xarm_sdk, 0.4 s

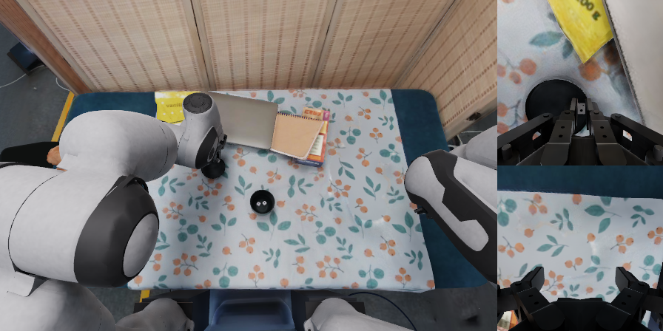R 335 -436 202, 0 1 -100, -100 -5 0, 85. L 515 114 31, 0 0 -100, 83 -56 0, 10. Camera 144 -13 896, 36 1 -93, 0 -100 -2
right.set_servo_cartesian([334.7, -435.8, 201.9, -179.8, 0.4, -87.2])
right.set_gripper_position(845)
left.set_servo_cartesian([514.9, 114.3, 31.4, 180.0, 0.1, 55.7])
left.set_gripper_position(98)

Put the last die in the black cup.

right.set_gripper_position(850)
left.set_servo_cartesian([506.8, 109.4, 72.0, 180.2, 0.1, 55.1])
left.set_gripper_position(3)
